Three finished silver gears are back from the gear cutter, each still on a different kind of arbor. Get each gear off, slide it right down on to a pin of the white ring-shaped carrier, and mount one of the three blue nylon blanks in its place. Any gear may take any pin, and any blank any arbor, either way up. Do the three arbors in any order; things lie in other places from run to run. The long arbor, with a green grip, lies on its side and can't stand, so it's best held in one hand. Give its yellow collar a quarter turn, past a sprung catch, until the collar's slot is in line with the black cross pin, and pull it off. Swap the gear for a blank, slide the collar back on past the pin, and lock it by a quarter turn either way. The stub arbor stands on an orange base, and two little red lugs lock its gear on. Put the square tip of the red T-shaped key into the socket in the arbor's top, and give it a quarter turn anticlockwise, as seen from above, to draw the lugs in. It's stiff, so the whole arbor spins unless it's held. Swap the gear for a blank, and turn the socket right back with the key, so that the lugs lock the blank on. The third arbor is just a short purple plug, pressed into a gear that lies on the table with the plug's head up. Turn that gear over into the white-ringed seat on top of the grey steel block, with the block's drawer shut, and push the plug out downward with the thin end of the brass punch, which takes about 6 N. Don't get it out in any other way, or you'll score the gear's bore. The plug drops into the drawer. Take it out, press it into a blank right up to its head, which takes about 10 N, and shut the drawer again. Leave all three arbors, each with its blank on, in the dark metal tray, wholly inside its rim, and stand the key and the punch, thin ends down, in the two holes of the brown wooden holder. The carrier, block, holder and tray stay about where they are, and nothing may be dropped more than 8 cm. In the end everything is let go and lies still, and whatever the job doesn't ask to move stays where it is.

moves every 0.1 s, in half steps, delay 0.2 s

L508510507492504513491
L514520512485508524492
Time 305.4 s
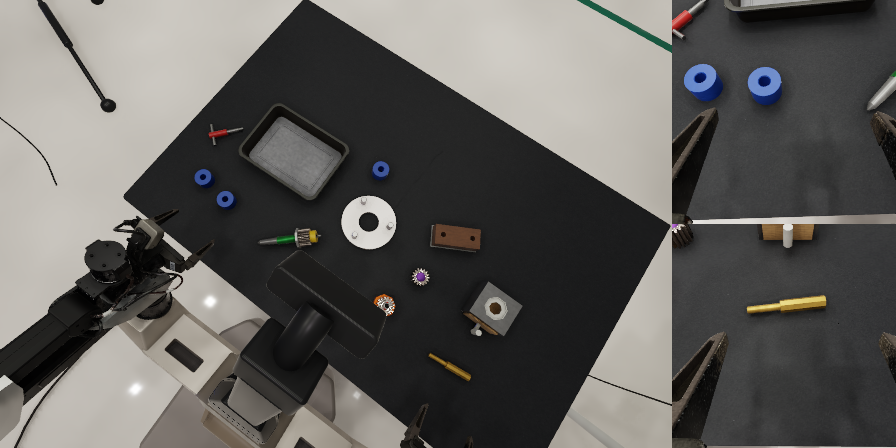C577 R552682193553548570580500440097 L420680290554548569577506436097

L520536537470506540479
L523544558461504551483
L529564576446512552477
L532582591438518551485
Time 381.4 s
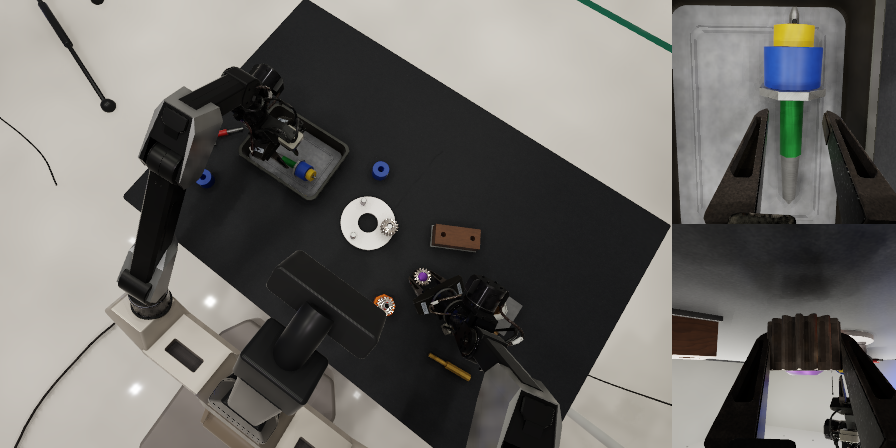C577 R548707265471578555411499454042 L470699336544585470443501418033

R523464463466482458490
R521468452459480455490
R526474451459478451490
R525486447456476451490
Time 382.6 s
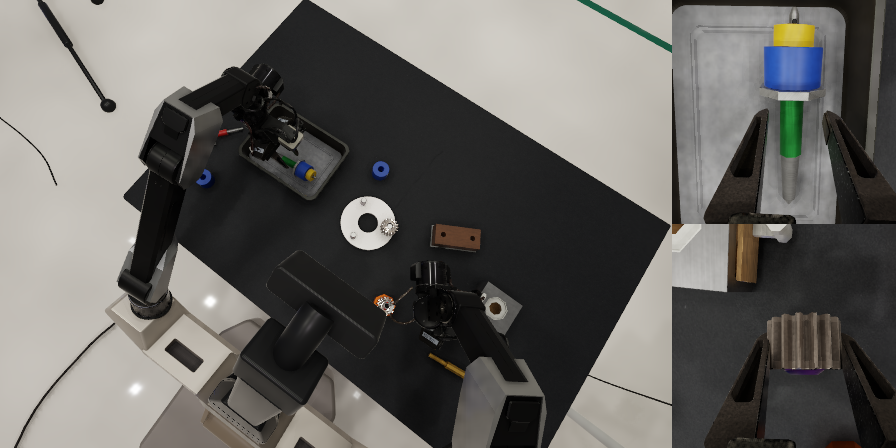C577 R562700236549585483450512414042 L470699336544585470443501418033

R518532464470486473490
R511532482484492485490
R506534491490496493490
R504522492493498498490
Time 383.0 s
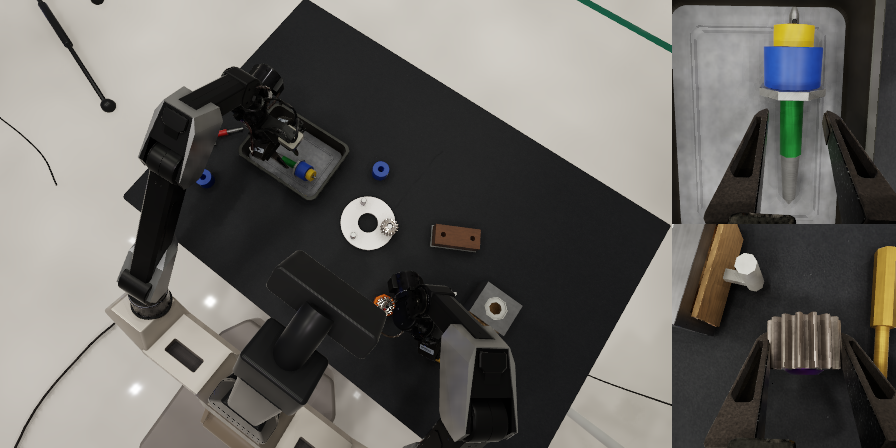C577 R565706229568568472460502408042 L470699336544585470443501418033

R504510492493498498490
R504502492495498496490
R504502492495498496490
R505500494495498496490
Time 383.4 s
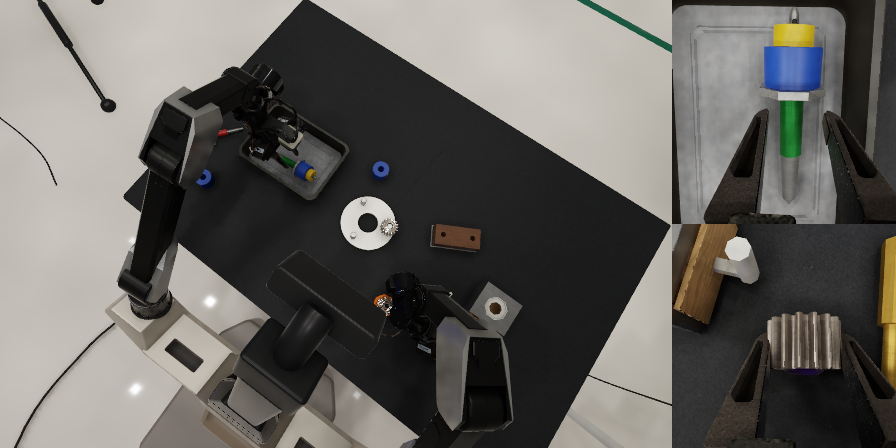C577 R565710229569567472460502408042 L470699336544585470443501418033

R505500494495498496490
R504500495
hold
hold
hold
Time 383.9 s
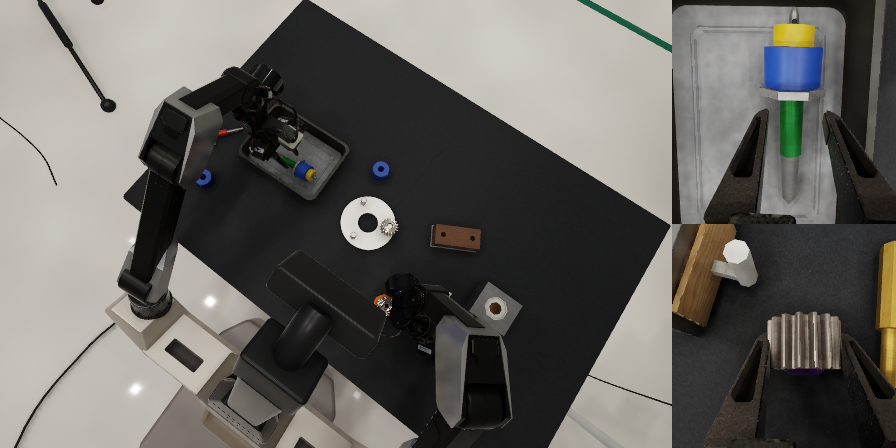C577 R566710228570566471461501408042 L470699336544585470443501418033

hold
hold
R500500500500500500514
R500500500500500500514
R500500500500500500512
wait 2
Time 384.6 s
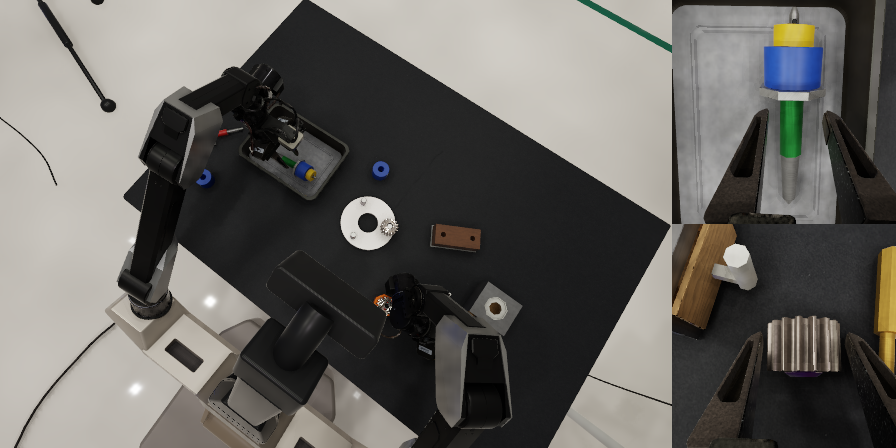C577 R566709228570565471462500408054 L470699336544585470443501418033

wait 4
R498478501
R497454502501500502500
R498450504506500508500
R501460504510500513500
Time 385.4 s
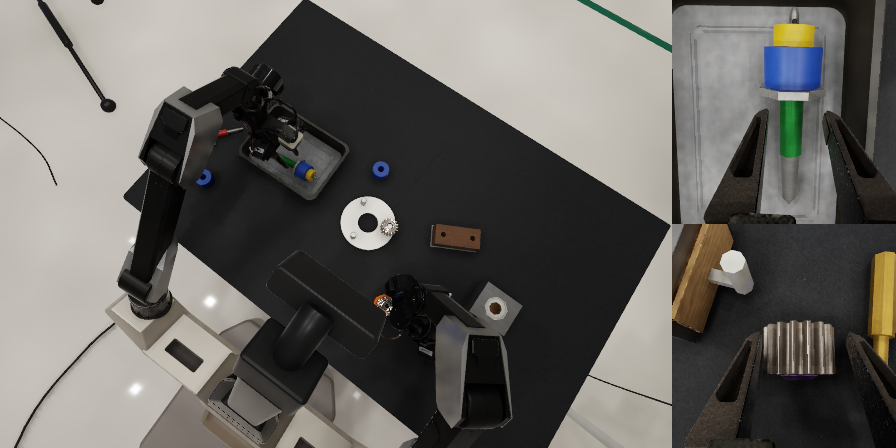C577 R566707227570564470461499408054 L470699336544585470443501418033

R502476503508500511500
R501488502506502508500
R501496502506502508500
R502498499504500509500
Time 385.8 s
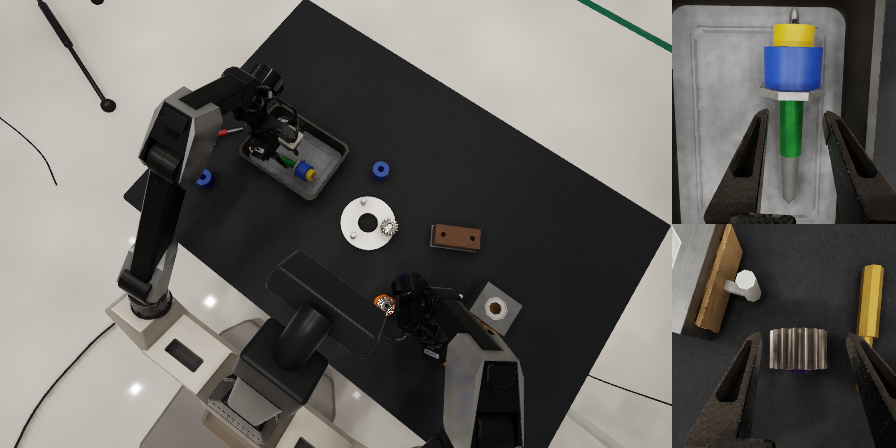C577 R566701228566570472461500408054 L470699336544585470443501418033

R502496499506502511500
R500496500507502512500
R503496500510502520500
R505494496512504526500
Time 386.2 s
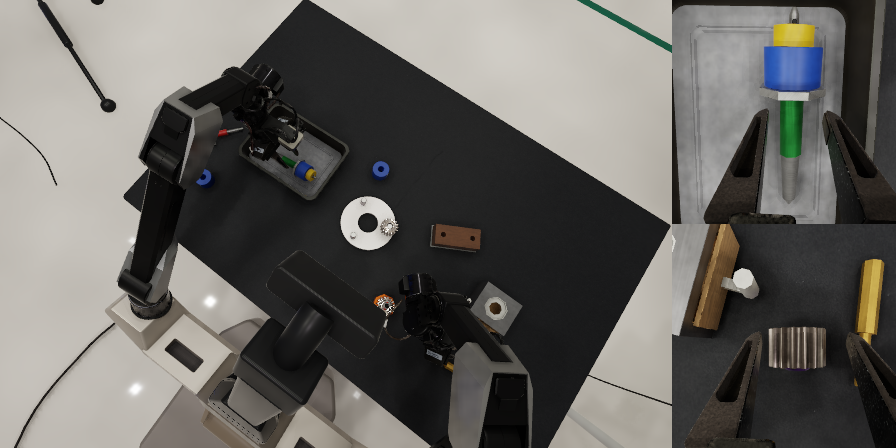C577 R566701227560575473461499408054 L470699336544585470443501418033

R506494501525506547500
R502498506534506567500
R508492507540510575505
R506490505537508577505
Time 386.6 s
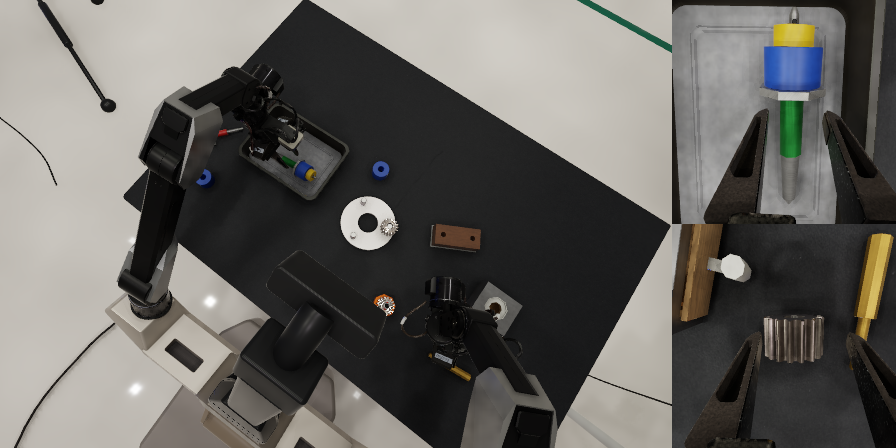C577 R565703227535592481460496408054 L470699336544585470443501418033

R510494507533504575500
R512502509531502572500
R502506503522502561500
R489506496514500552500
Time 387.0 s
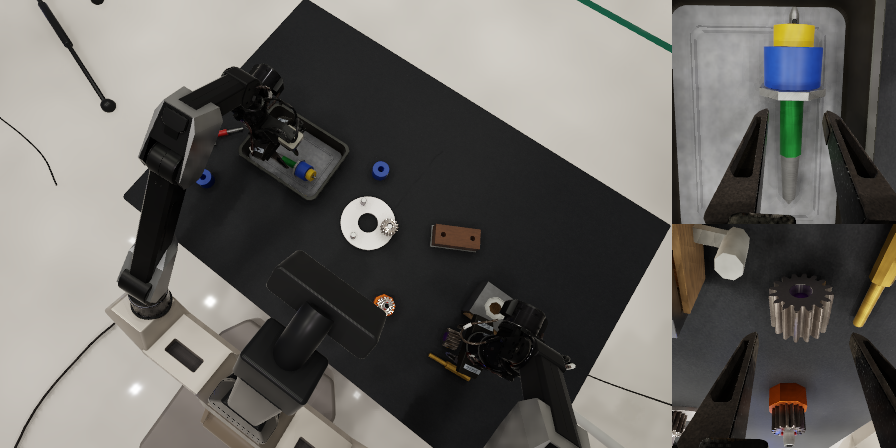C577 R565701229480598506461498408059 L470699336544585470443501418033

R488504497505498531500
R499508498500500510500
R501504502
hold
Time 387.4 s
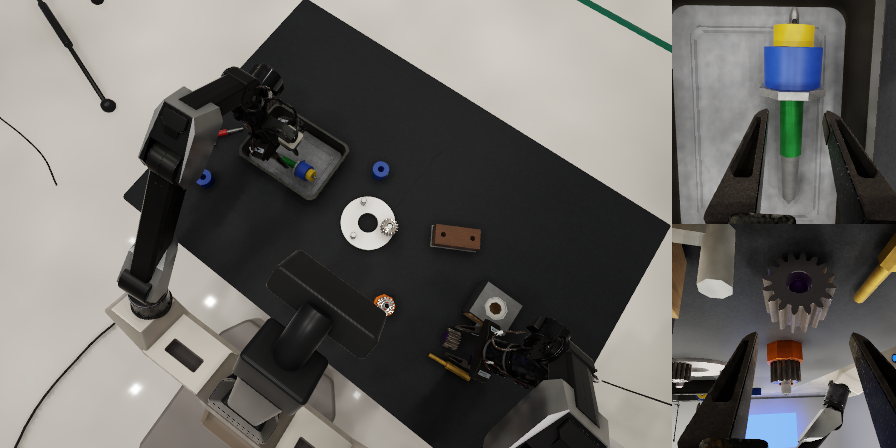C577 R563702229453587515461494408059 L470699336544585470443501418033

hold
R494516499503496500500
R488532497504492502500
R489544498501494502500
R496546501
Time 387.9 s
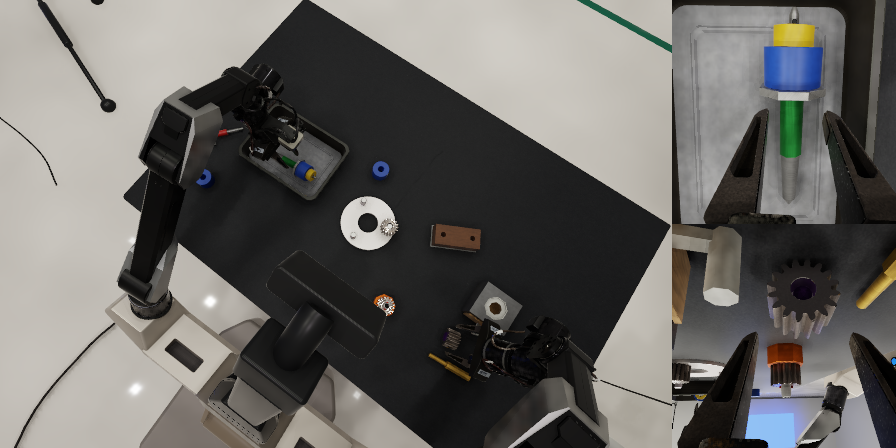C577 R564703229453587515463496407059 L470699336544585470443501418033

R501534502500500500500
R500520500
R499508498500500500493
R499504498500500500493
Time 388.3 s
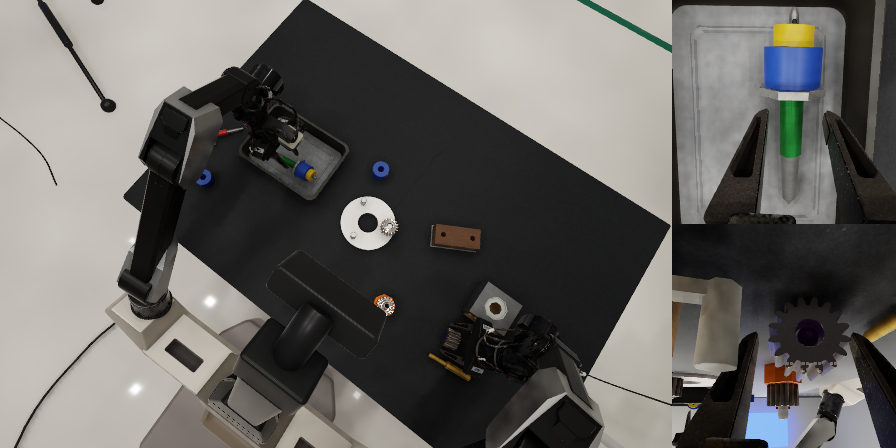C577 R563710229453587516465498406059 L470699336544585470443501418033

R497502500500500500460
R497502500500500500460
R497500500500500500460
R497500500498500501460
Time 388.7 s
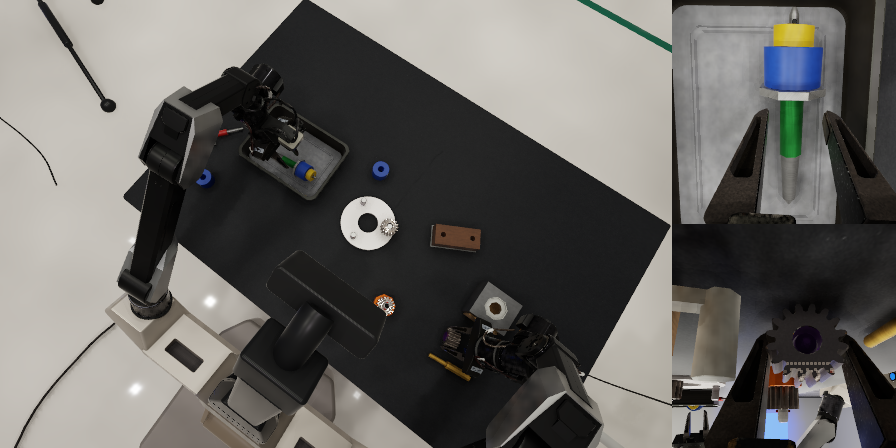C577 R563711229453587516465498406042 L470699336544585470443501418033

R498500501498500501460
R502494503502500499490
R504488502
R503474500
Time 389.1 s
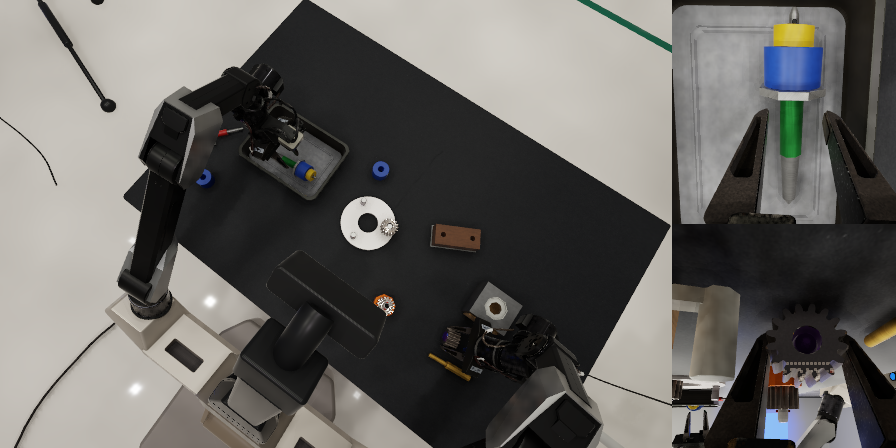C577 R563711229453587516465498406042 L470699336544585470443501418033

R503460500
R504468502
R505482504
R504492502
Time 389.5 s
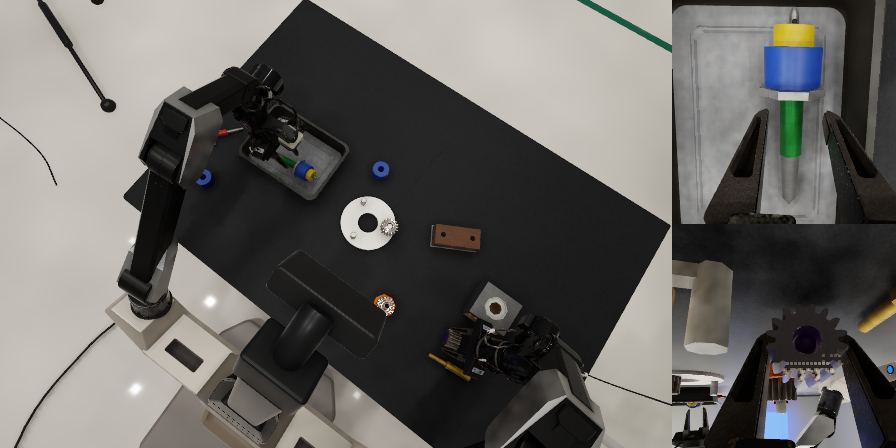C577 R563707229452587514465496406042 L470699336544585470443501418033

R503492500
R503492500
R501494502
R501496502
hold
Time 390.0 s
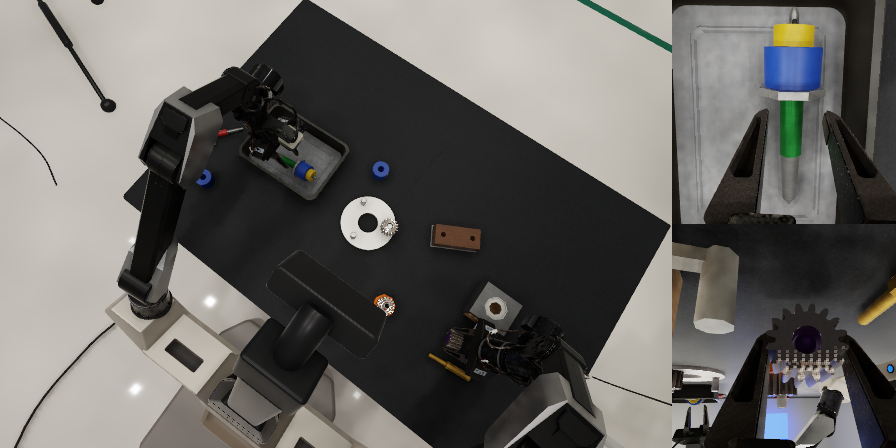C577 R563706229453587515465497406042 L470699336544585470443501418033

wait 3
R506480511500496487490
R511460522503490473490
R524434532502482449490
R537418533499480431490
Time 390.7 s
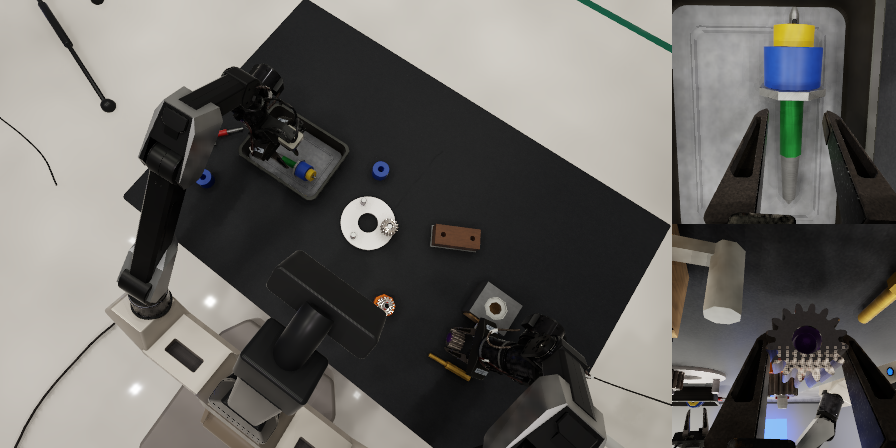C577 R564704230457589514466498406042 L470699336544585470443501418033

R541422535500480426490
R540434530498482427490
R539460526495480426490
R540474527492478426490
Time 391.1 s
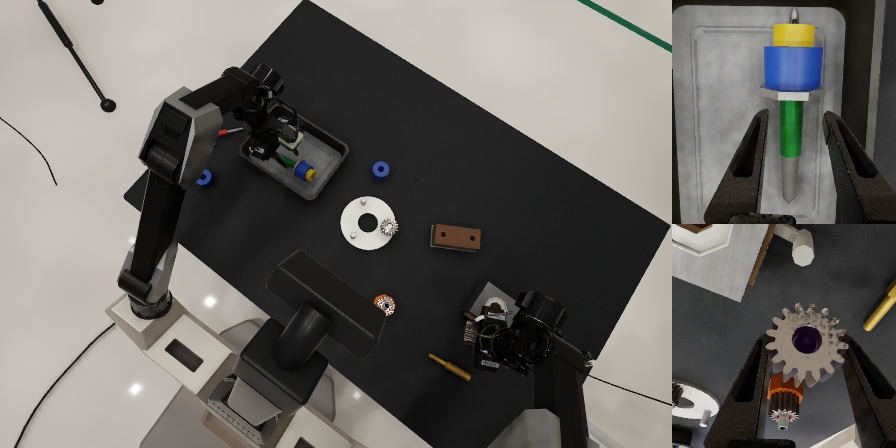C577 R571692234499600506481506402042 L470699336544585470443501418033

R540494530494480428490
R541508532495480426490
R541528532496480428490
R538546531496482431490
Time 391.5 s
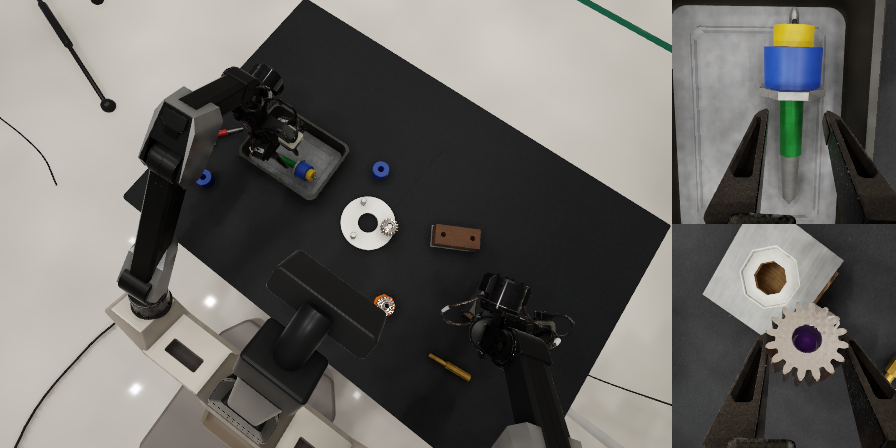C577 R581687240550587506499507400042 L470699336544585470443501418033

R533544518493488440490
R532538509491492447490
R520528503494496465490
R510524500499500481490
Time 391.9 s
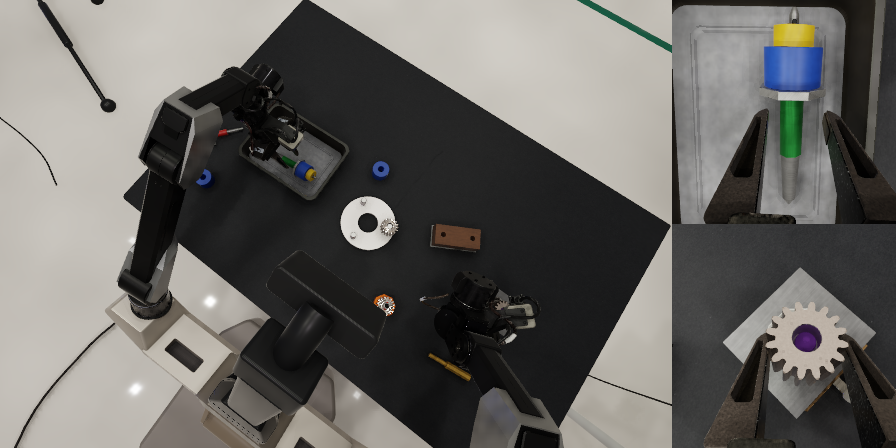C577 R588692246579560512513502401042 L470699336544585470443501418033

R505522496500502493490
R508516497
R506508498
R503504498
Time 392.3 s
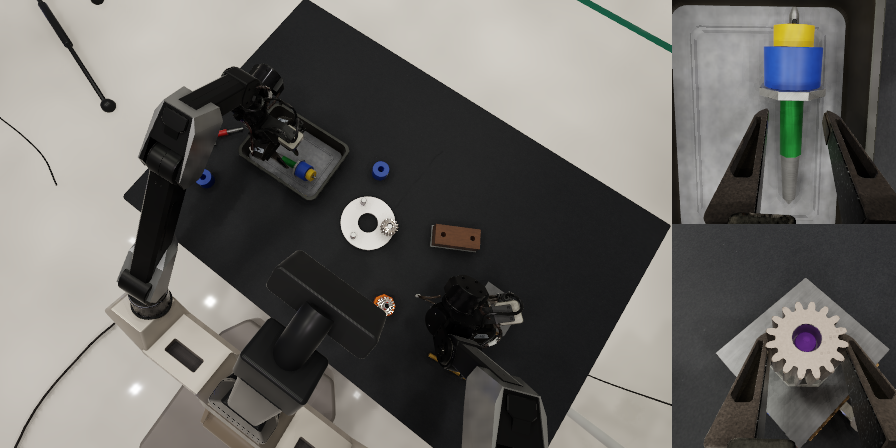C577 R590695246585551513515499401042 L470699336544585470443501418033

hold
hold
R502502499
R502504499499502496490
R503506498
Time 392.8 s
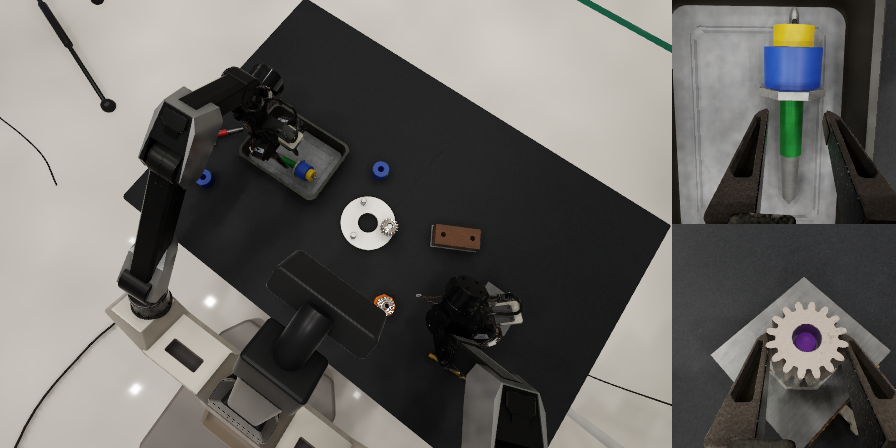C577 R590696246585551512515499401042 L470699336544585470443501418033

R502510499
R502510499
R501510502
R500508500
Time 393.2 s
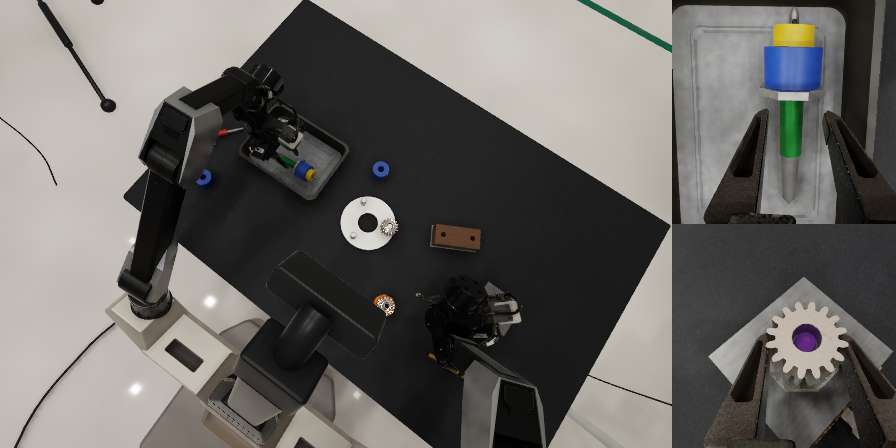C577 R591697246586549512514498401042 L470699336544585470443501418033

hold
hold
hold
hold
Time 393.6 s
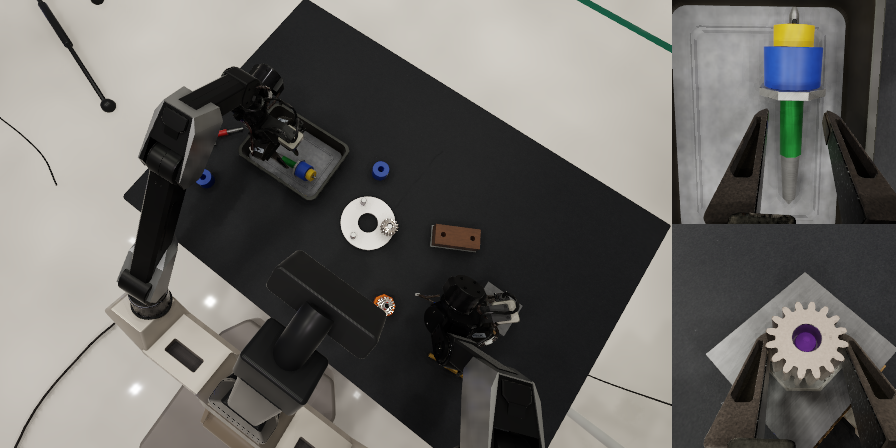C577 R591698246586549512514498401042 L470699336544585470443501418033

R500500500502500499514
R500500500502500499514
R502500499500500500512
hold
hold
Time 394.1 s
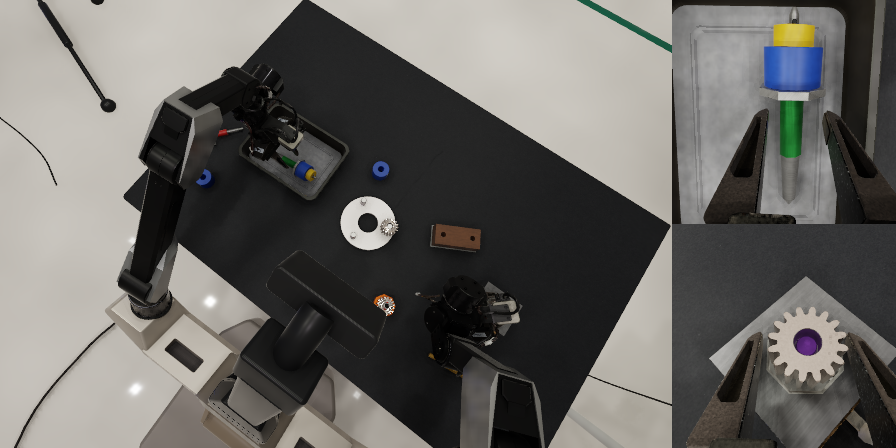C577 R591698247587548512514500401054 L470699336544585470443501418033

hold
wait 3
R500474503504500499500
R500450507506500498500
R499442506507502502500
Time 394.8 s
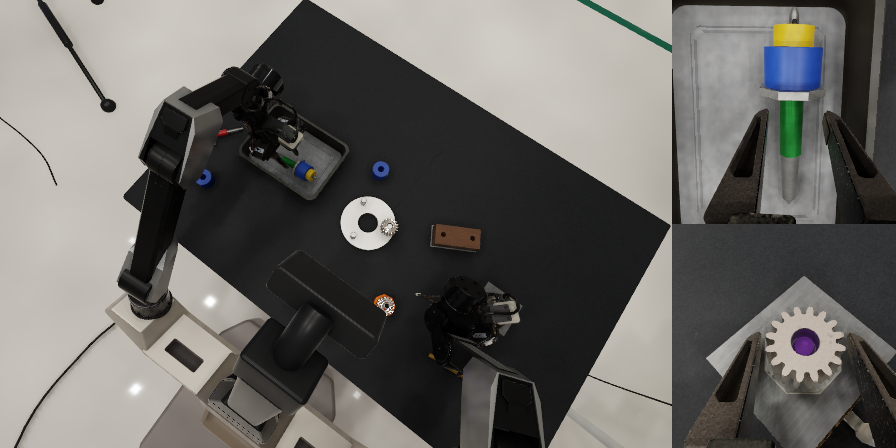C577 R591698246587549511514499401054 L470699336544585470443501418033

R497448502506502505500
R490454483504508519481
R485456466507514532481
R475456449512522553488
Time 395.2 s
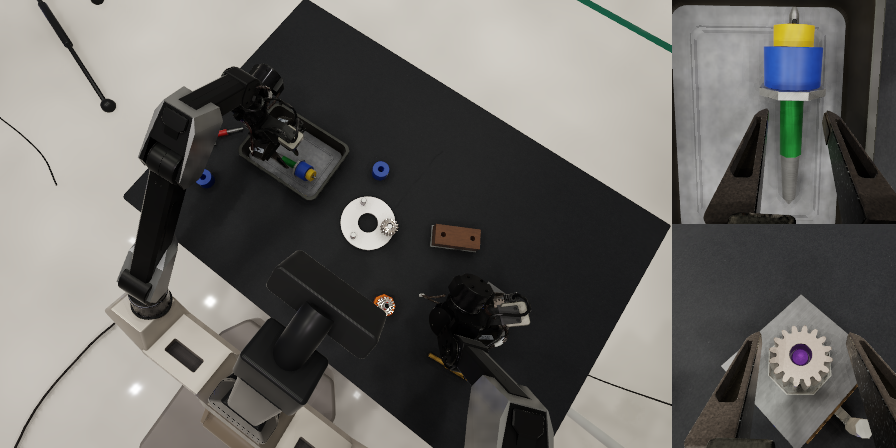C577 R590690245585552511512501401051 L470699336544585470443501418033

R465458436518530569500
R456480423518536579500
R454498417517538580500
R451532414514536579500
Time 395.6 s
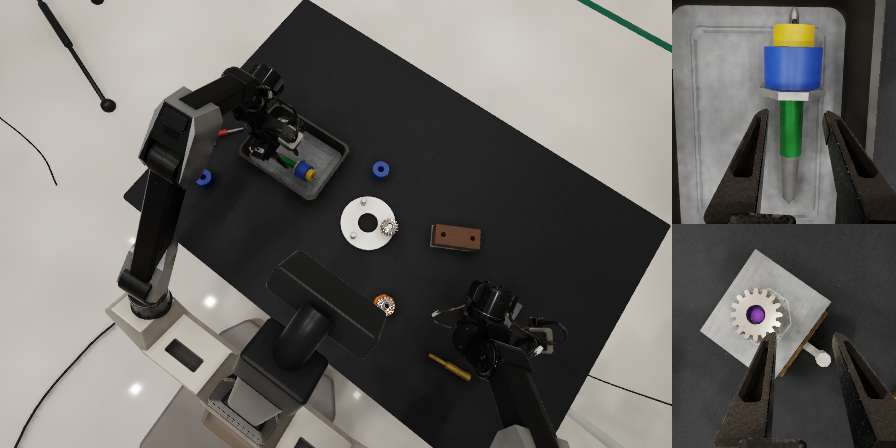C577 R583686235557582505493510401036 L470699336544585470443501418033

R449554411512538580500
R450576415509536576500
R452592421505534571500
R461582447504522556500
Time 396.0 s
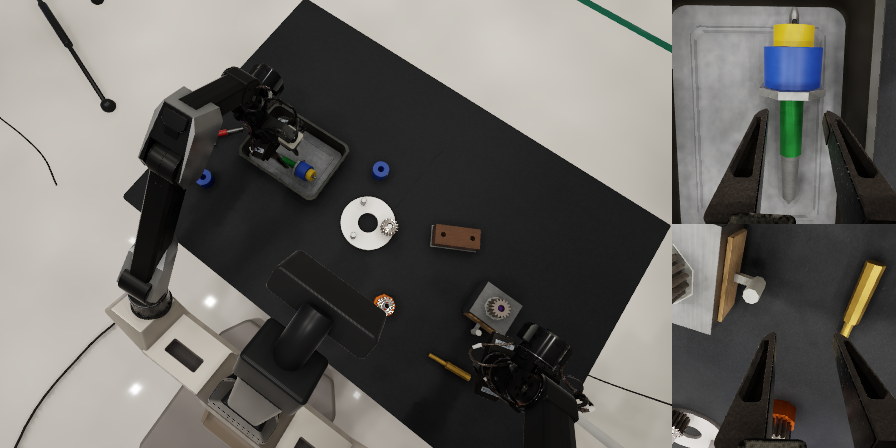C577 R573692220505599509463510407036 L470699336544585470443501418033

R469562465507514542500
R483534488505506524500
R494516492499504508500
R498506497
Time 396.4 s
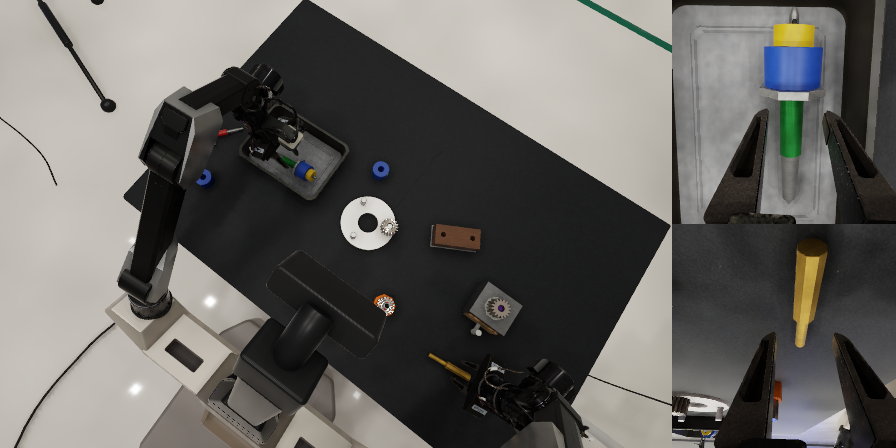C577 R566705212473595517450501413036 L470699336544585470443501418033

hold
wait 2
R497528502
R496552505498498501500
R494546502
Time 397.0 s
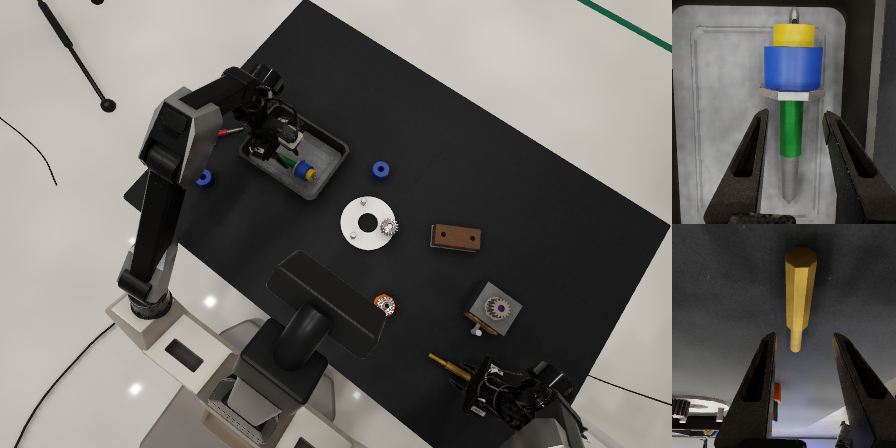C577 R566706211471594517449500414036 L470699336544585470443501418033

R496526498
R500510497498500501493
R502502499499500498493
R500502500499500498466
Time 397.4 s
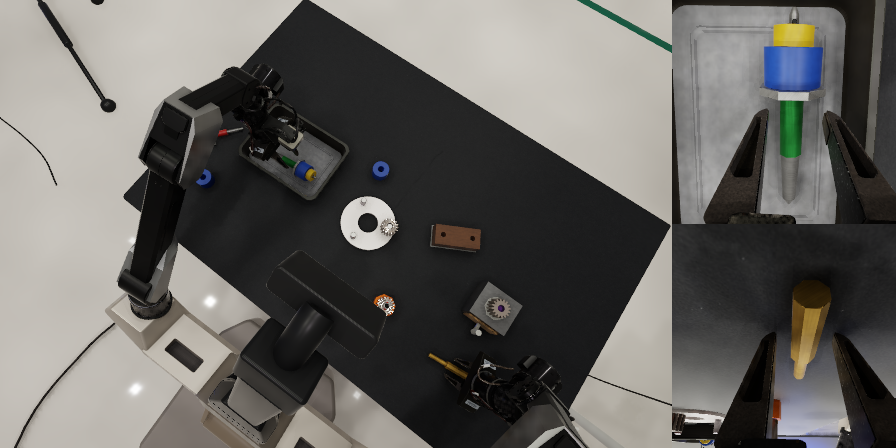C577 R565713212470594517450500413035 L470699336544585470443501418033

R500500500500500500470
R500500500500500500483
R502500499500500500485
R500500500500500500485
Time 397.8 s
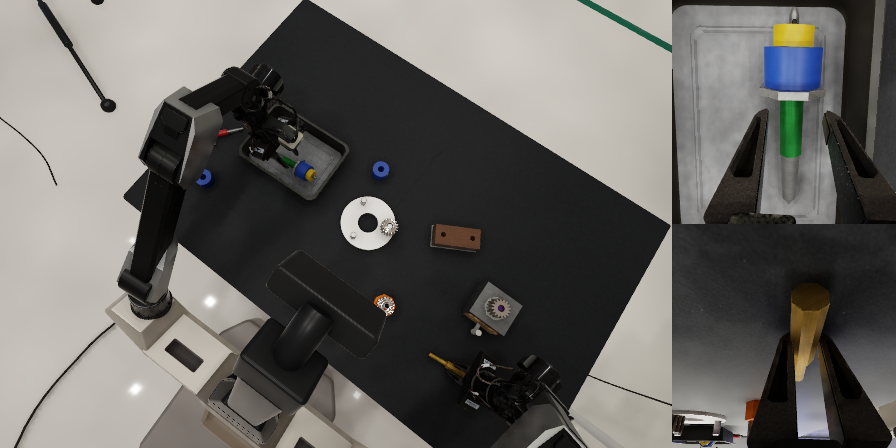C577 R565713212470594517450500413015 L470699336544585470443501418033

R500500500500500500485
R503494500
R505486504500500497490
R503474500
R502462503
R502470503
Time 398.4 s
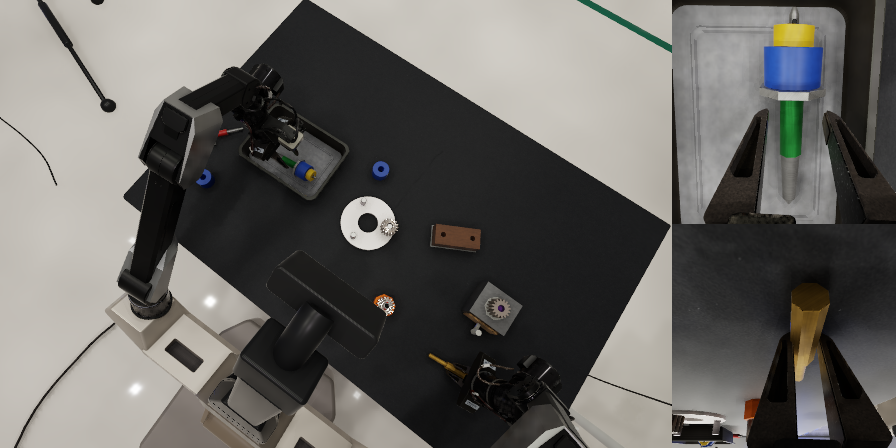C577 R565712212470594516450499413016 L470699336544585470443501418033

R505484504
R504494502
R503496500
R501496502
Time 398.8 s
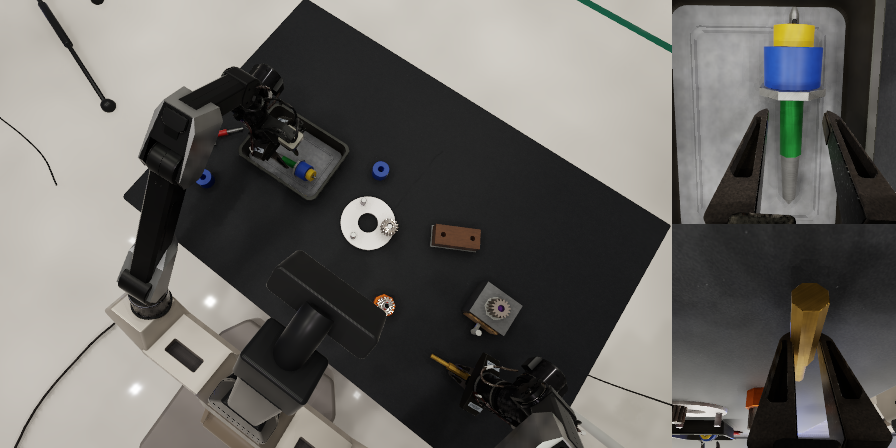C577 R565708212471594516450500413016 L470699336544585470443501418033

R503496500
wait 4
R504482515502494489490
R509464528504486475490
R519438549504476455490
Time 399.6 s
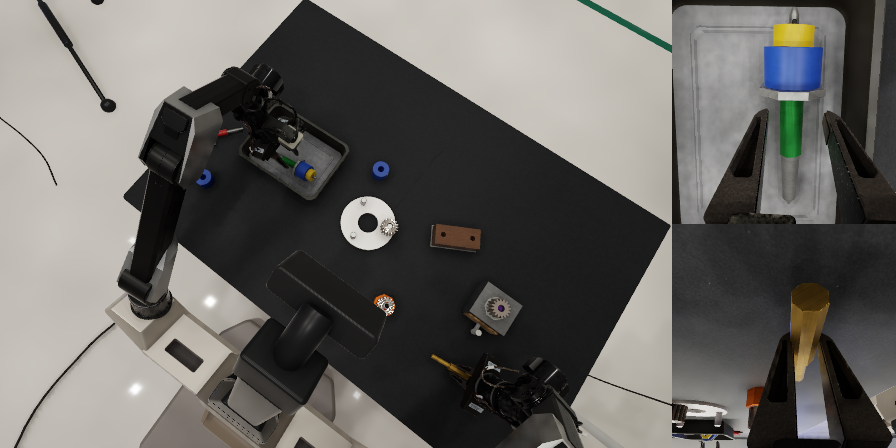C577 R566708212472595516451500413016 L470699336544585470443501418033

R529422556502472439490
R532416563504468432490
R532420561503468430490
R531432559500468433490
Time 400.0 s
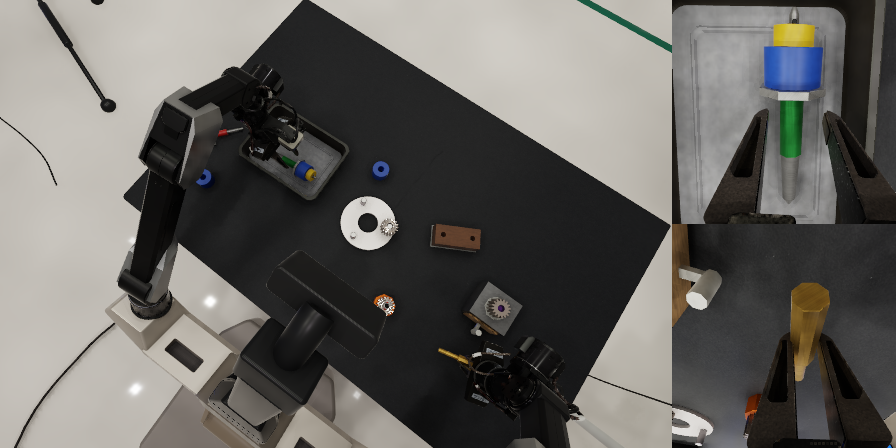C577 R570698219501599511468511406016 L470699336544585470443501418033

R530440557498468434490
R530450557498468434490
R530458557501470434490
R532466556500470433490
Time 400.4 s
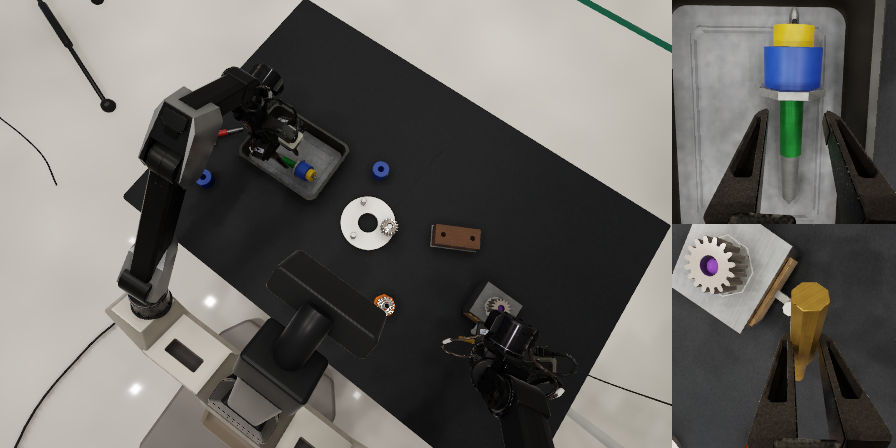C577 R578684230546588514497517401016 L470699336544585470443501418033

R535470554499470431490
R533480548498474437490
R531490542496476438490
R524496532497482452490
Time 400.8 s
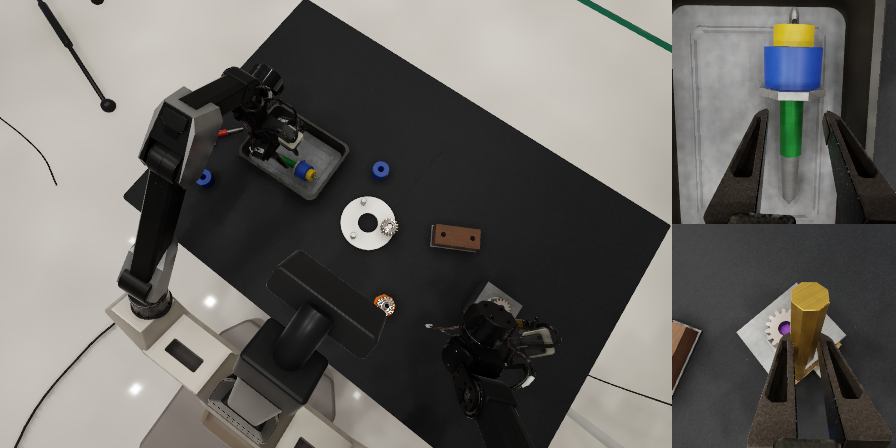C577 R585676241576559527525511404015 L470699336544585470443501418033

R518498524497486462490
R510504513498494477490
R504510505498498491490
R500512503
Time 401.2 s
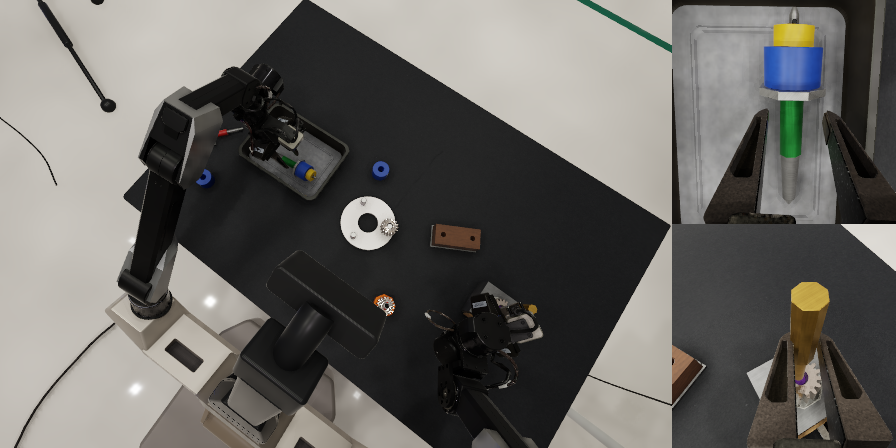C577 R589673247586536536538501408015 L470699336544585470443501418033

R501510502
R502514499
R503516498
R502512499
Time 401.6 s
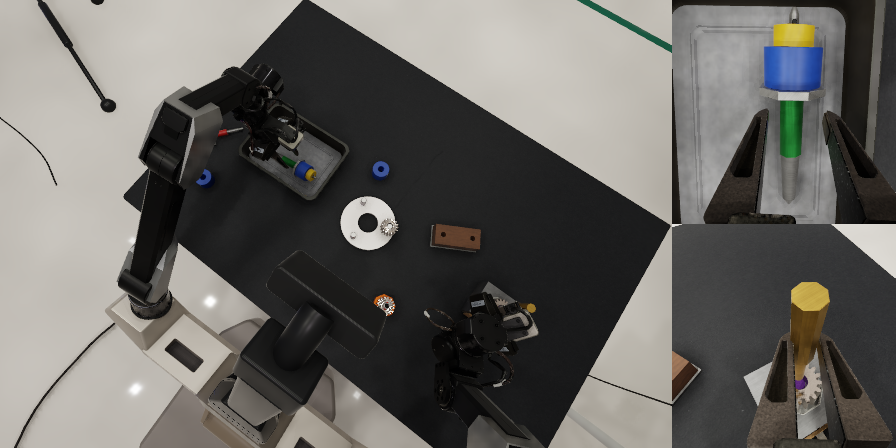C577 R590674247587534536538500408015 L470699336544585470443501418033

R500506500
hold
hold
hold
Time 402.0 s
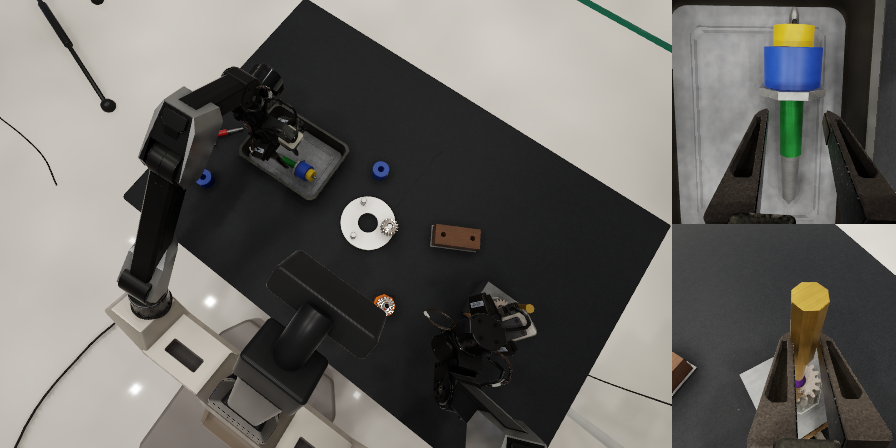C577 R590676247587535535538499408015 L470699336544585470443501418033

R499508498
R500516497
R500516497
R499516498
R500512500
R501512502
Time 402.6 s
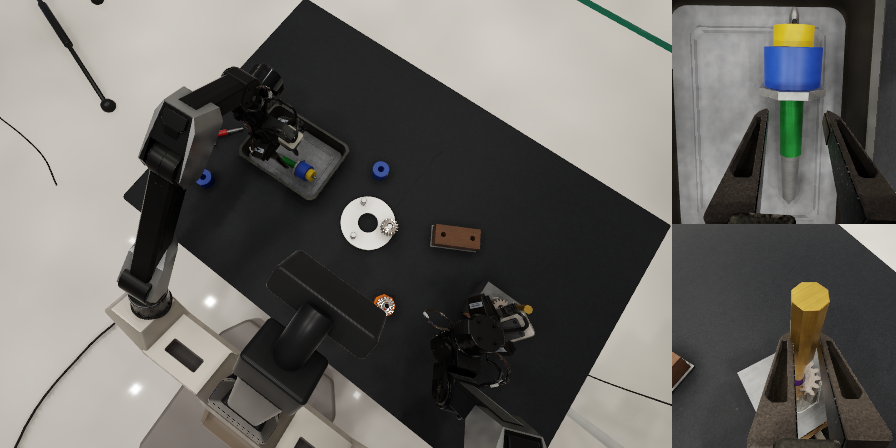C577 R590678246587534536538499408015 L470699336544585470443501418033

R500508500
R500504500
hold
hold
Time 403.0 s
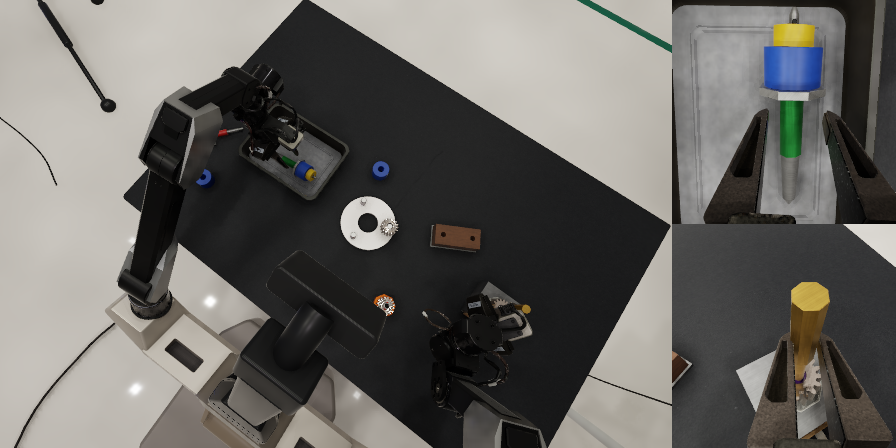C577 R590679246587535536538499408015 L470699336544585470443501418033

hold
R500510500
R500516500
R499516498
R497516500
R497522500
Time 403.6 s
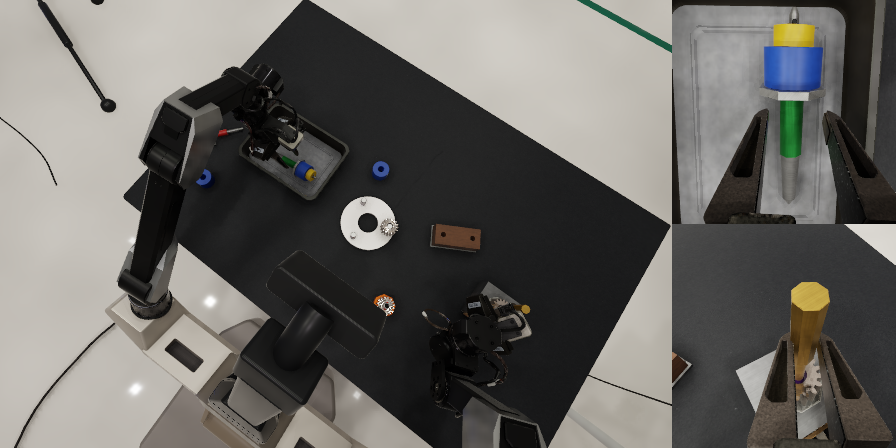C577 R590680247587534536538500408015 L470699336544585470443501418033

R497522500
R497526500495500504490
R497530500495498504490
R496528501494498502490
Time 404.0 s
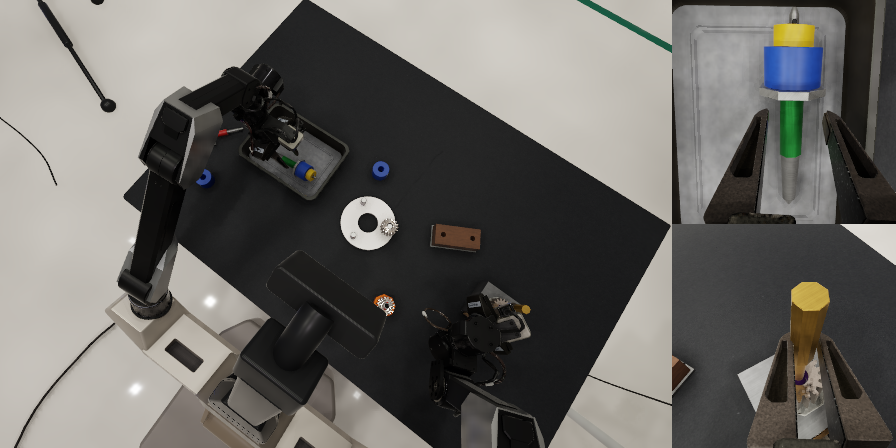C577 R590680247588532536537502407015 L470699336544585470443501418033

R496524501494498502490
R494522499492498503490
R494520499492498503490
R494520499492498503490
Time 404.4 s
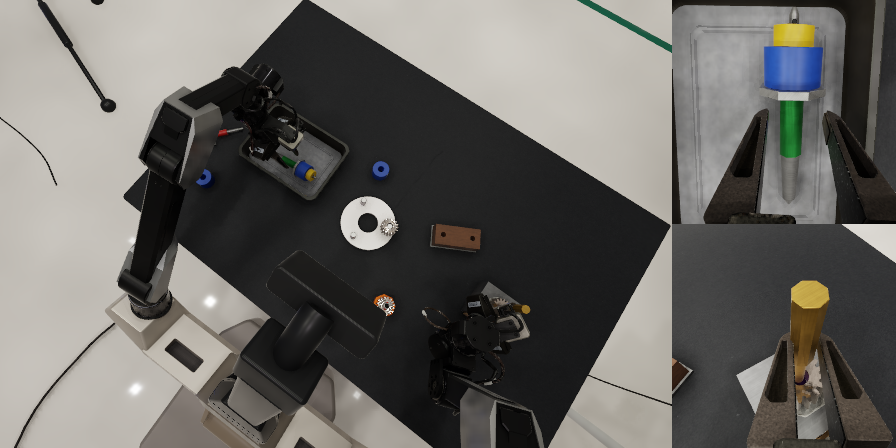C577 R591681247588532536537503407016 L470699336544585470443501418033

R494520499492498503490
R494518499492498503490
R496514498494498502490
R496512498
R496510498
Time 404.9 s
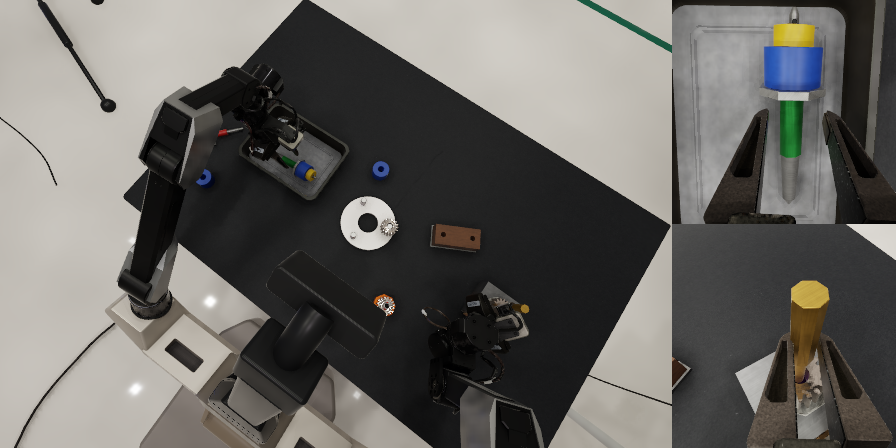C577 R591682247588532535537502407016 L470699336544585470443501418033

R496506498
hold
R506478505510502497490
R507476502510502497490
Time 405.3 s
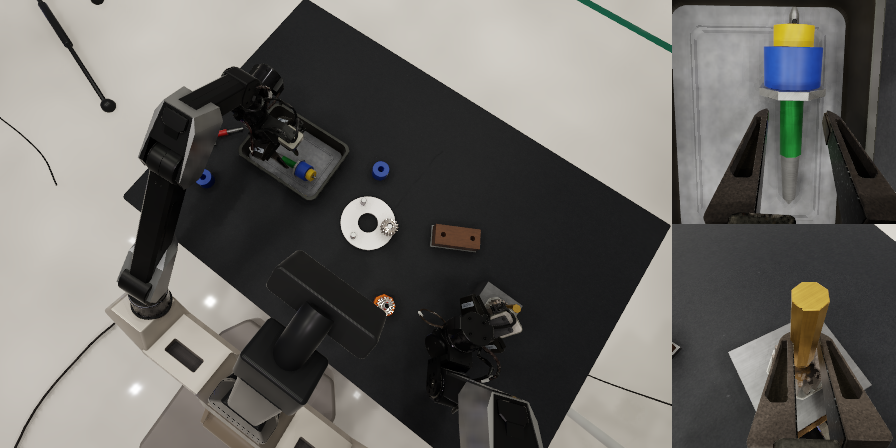C577 R589687246586537535539497408016 L470699336544585470443501418033

R507480502508502497490
R504486502
R501494502
R502496499
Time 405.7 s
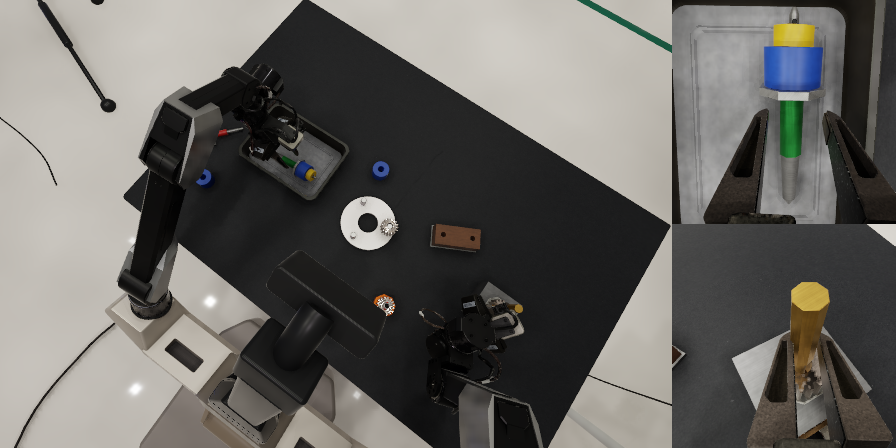C577 R590686247586535536539499408016 L470699336544585470443501418033

hold
hold
hold
hold
